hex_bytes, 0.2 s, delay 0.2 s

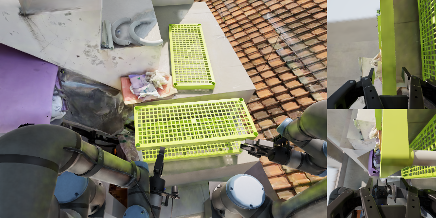R 355 777 352, -94 -2 34, 1 100 6, 56. L -7 773 316, 19 -6 98, -3 100 7, 56. Camera 1019, 0 82 57, 100 0 0

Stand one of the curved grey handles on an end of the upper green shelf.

7F47FF7D88008008005CB8057FF7ED80181E8005D6
